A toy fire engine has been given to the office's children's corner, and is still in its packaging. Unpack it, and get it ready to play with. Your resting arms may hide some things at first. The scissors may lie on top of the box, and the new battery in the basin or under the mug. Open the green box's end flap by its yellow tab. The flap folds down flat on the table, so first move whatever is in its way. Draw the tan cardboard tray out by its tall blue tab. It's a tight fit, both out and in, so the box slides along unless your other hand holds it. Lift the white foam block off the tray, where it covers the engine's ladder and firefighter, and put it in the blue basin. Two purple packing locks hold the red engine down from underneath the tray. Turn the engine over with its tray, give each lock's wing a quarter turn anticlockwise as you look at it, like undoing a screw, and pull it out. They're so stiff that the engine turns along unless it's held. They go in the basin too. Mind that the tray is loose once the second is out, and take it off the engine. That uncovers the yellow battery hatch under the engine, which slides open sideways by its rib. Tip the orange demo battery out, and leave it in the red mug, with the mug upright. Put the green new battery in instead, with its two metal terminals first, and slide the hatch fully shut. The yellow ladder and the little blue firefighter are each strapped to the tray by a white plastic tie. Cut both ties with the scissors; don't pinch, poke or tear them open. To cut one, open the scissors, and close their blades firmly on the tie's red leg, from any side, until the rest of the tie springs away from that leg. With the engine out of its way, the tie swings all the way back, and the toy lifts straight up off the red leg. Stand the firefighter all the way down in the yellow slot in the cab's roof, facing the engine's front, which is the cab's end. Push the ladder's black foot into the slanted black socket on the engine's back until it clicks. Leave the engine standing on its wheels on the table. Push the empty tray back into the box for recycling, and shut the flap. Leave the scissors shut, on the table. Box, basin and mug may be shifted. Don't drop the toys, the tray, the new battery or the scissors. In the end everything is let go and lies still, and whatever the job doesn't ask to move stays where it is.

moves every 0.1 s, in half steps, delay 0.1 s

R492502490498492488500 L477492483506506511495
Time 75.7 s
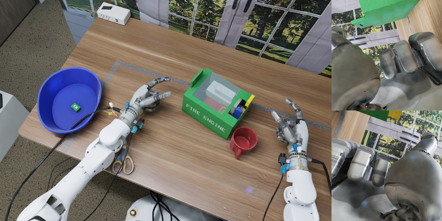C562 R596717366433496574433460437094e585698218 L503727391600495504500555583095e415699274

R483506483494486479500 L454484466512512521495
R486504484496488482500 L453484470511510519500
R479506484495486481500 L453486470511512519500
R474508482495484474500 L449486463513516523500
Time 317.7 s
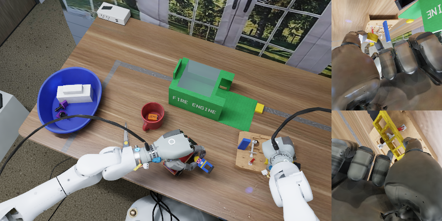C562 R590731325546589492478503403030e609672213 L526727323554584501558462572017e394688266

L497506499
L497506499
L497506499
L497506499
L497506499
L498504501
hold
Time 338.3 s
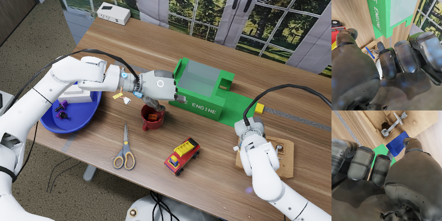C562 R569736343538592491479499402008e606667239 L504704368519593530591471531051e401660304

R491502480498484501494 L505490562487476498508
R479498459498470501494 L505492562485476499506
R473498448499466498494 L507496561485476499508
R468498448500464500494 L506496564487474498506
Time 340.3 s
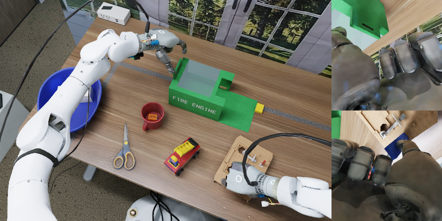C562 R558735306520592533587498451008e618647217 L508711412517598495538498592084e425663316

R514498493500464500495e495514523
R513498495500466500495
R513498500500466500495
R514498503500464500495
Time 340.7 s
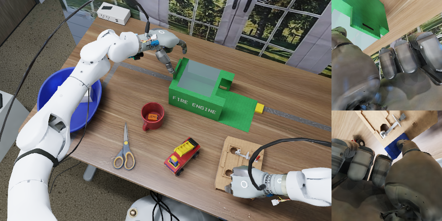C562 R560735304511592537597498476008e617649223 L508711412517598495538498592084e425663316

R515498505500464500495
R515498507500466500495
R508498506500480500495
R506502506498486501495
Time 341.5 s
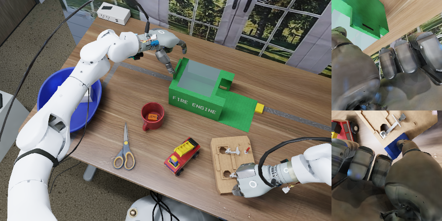C562 R563736306499592539600499507008e616649233 L508711412517598495538498592084e425663316

R504504499e501488504
R506506498
R504504501
R504504501
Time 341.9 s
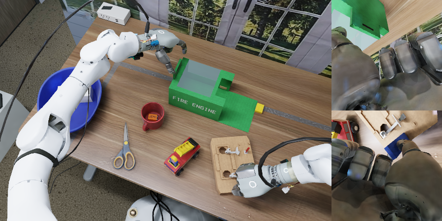C562 R563736306498592539600499507008e616648234 L508711412517598495538498592084e425663316

R504504501
R504504501
R504504499
R504504499
R504504499
R504504499
R504504499
R504504499
R504502499
R502502499
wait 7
R502502499500500500521
R502502499500500500521
R502502499500500500513
R494496500
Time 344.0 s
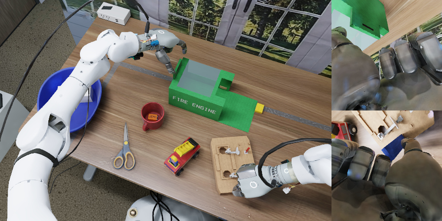C562 R565737306500592539600497507024e616648233 L508711412517598495538498592084e425663316

R494496500
R494496500
R494494502
R494466489
R496440478
R496442484501514510500
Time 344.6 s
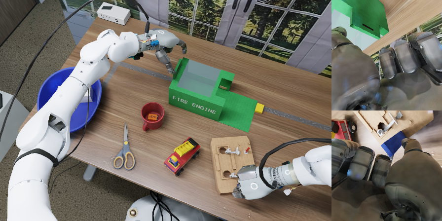C562 R565732302499592538600498506024e617646230 L508711412517598495538498592084e425663316

R493458492500528519500
R497476491499532522500
R493482492499532522500
R491484493499532522500
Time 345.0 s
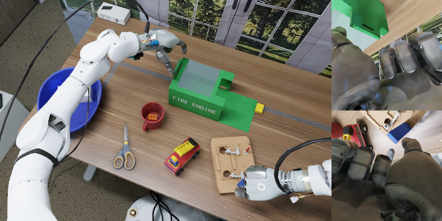C562 R563725301495592539598512484024e619643220 L508711412517598495538498592084e425663316

R491486493500532523500
R491490493500530523500
R490494491500530523500
R488496490499530526500
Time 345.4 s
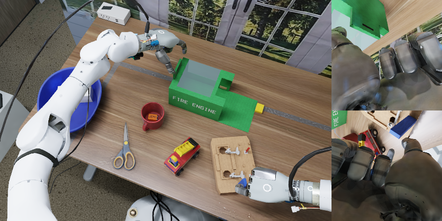C562 R562723300489591541588528462024e619642209 L508711412517598495538498592084e425663316

R488498490499530526500
R488498491499528526500
R492498494501532525500
R494496494500538530500e474534427
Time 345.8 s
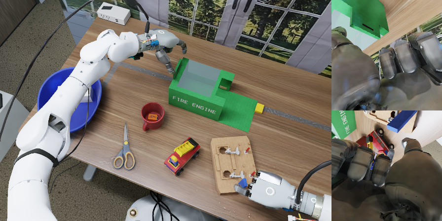C562 R560723299482589542576540448024e617644201 L508711412517598495538498592084e425663316

R495492493500542534500e473526425
R497494491499546539500e473520425
R499496492499548539500e473518425
R501498491497548539500e470532422
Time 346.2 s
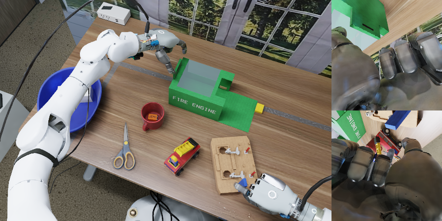C562 R558722299476585546556551435024e613650190 L508711412517598495538498592084e425663316

R505500490497544539500e464550417
R507504489497538533500
R504500494497532529500
R501498497499530528500e455556440
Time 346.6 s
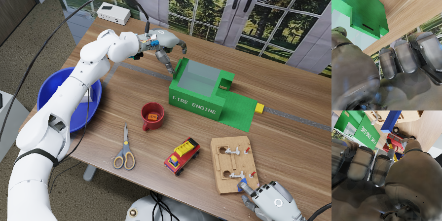C562 R559723298470580552522559422024e606658177 L508711412517598495538498592084e425663316

R501500497499530528500e451556441
R501498497499530528500
R504496499497530529500
R503500497497528529500
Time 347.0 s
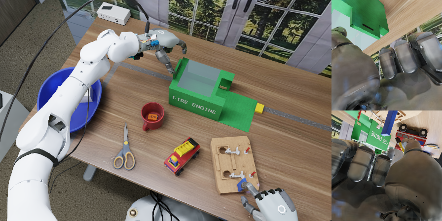C562 R560723297467574558493559420024e598667167 L508711412517598495538498592084e425663316

R505502496497528529500
R506502498497530529500
R506502498497530527500
R506502498497530527500
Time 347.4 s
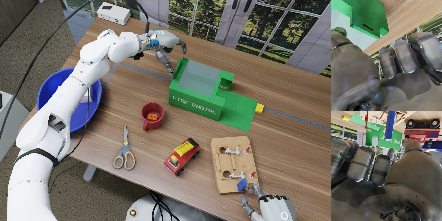C562 R562725297466569563466553423024e590672160 L508711412517598495538498592084e425663316

R508502497497530529500
R508504497495530527500
R510504499495530527500
R509502501497530527500
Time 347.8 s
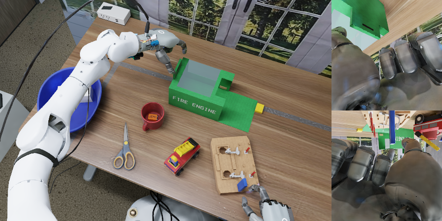C562 R564726296467565568441542431024e580676154 L508711412517598495538498592084e425663316

R509506501496530525500
R507506502494532525500
R508506504494532525500
R504508505496532525500
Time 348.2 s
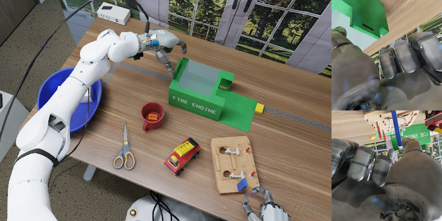C562 R566729296472563572421527445024e568681151 L508711412517598495538498592084e425663316

R505510507495534523500
R500510513495534521500
R497508516496532518500
R496502512498520513500
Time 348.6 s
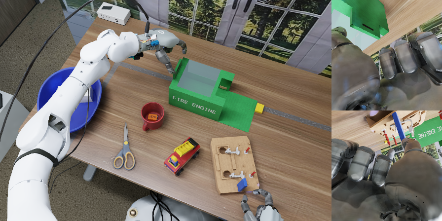C562 R567733297480564574407512465024e555687151 L508711412517598495538498592084e425663316

R495502510501514508500
R500504511500514506500
R496508512498514507500
R497508510498514505500
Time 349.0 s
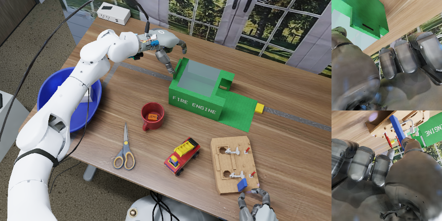C562 R566734299484564575404507473024e547691154 L508711412517598495538498592084e425663316

R497508510498514505500
R497506510499512504500
R500500506501506504500
hold
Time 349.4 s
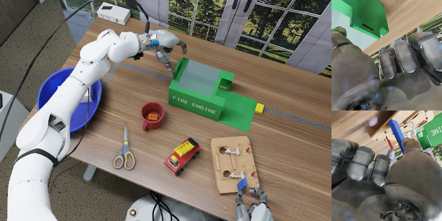C562 R565736300487564576402504480024e542693157 L508711412517598495538498592084e425663316

R504498501
R504498501
R504498501
R504498501
R504498501
R503498501
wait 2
R498510513500506500500 L500518500
R492522526502514499500 L500536500
R485528535500516500500 L499550496
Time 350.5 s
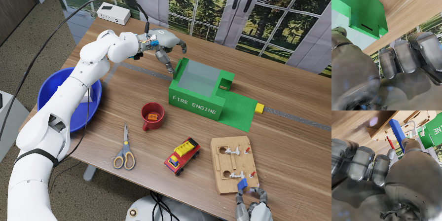C562 R565737302492564577401505486024e540695160 L508713413517598496538497592084e425664316

R483532536501514502500 L500552494
R489516523501508502500 L501532496
R494508508 L501514496
R499500503500500500475 L504502499500498500460
